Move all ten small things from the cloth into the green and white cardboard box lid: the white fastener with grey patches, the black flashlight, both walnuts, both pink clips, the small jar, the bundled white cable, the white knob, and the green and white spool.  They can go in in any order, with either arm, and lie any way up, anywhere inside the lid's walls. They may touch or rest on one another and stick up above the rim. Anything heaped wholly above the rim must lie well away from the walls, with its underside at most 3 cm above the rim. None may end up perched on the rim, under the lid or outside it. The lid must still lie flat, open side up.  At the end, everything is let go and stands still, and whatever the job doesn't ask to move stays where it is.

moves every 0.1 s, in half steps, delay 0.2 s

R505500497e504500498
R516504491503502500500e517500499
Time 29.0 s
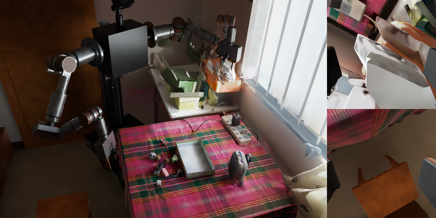C534 R431763506516597479482482403073e358736535 L599698650501600502431500573072e610675705

R531506480505502497500e531500498
R548506470507502495500e548498497
R565508464508502497500e563492492
R577510462510500498500e576484490
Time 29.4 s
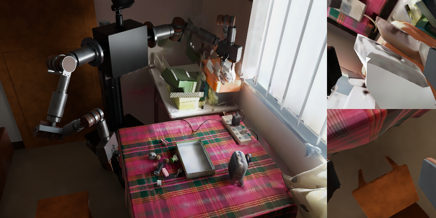C534 R436763502517597482481485403073e362735534 L599698650501600502431500573072e610675705

R584510463510498498500e584480490
R590508465510496498500e590472492
R595508469510492501500e596464492
R595508478509490502500e597456493
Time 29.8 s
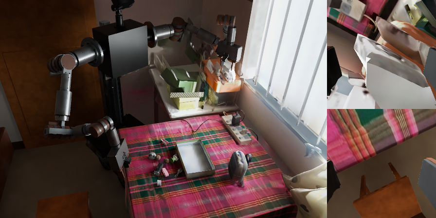C534 R452765493519597488482492402073e377731532 L599698650501600502431500573072e610675705

R594504488507488504500e593450495
R589500494506486505500e592444496
R582498498505486507500e585442501
R573496506502486507500e578442503
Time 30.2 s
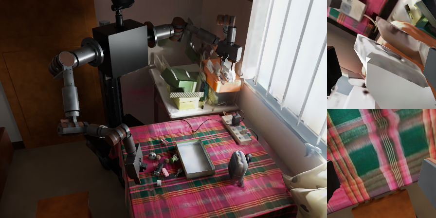C534 R471767487518598495490497401073e396722530 L599698650501600502431500573072e610675705

R561492509502486507500e565444505
R549492511500486508500e557448505
R539492511499488507500e546456506
R527494508499490504500e532468507
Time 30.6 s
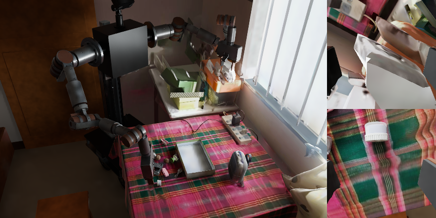C534 R485767487513599499500499400073e411710530 L599698650501600502431500573072e610675705

R515496508500494503500e519482506
R506498508e510494504
R502502507
R500502506
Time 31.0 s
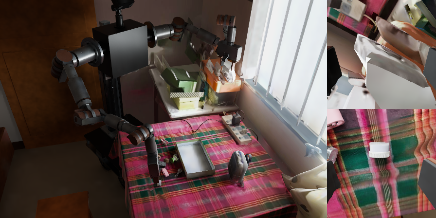C534 R489765488511599499506498400073e417704531 L599698650501600502431500573072e610675705

R500504506
R500504506
R500502503
hold
hold
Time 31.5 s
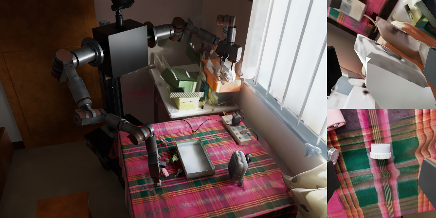C534 R489765488511599499506498400073e418704531 L599698650501600502431500573072e610675705

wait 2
R507508498500500500495
R515518498499500499495
R518522498499500499492
R511514499500500500492
R504514501500500500492
R500524500500500500492
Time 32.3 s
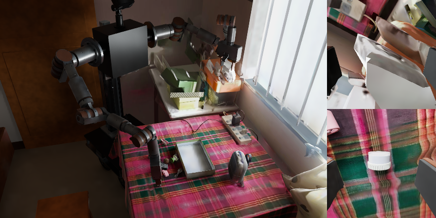C534 R492769488511599498506497400065e420703532 L599698650501600502431500573072e610675705

R500528500500500500492
R500528500500500500492
R500528500500500500492
R500524500500500500492
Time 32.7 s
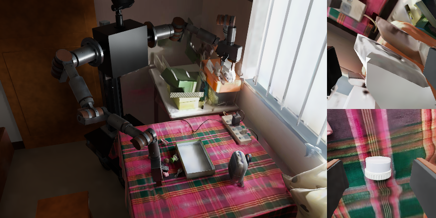C534 R493773487511599498506497400055e420703533 L599698650501600502431500573072e610675705

R499514501501498501492
R500508500500498500494
R500504500500500500492
R500502500500500500492
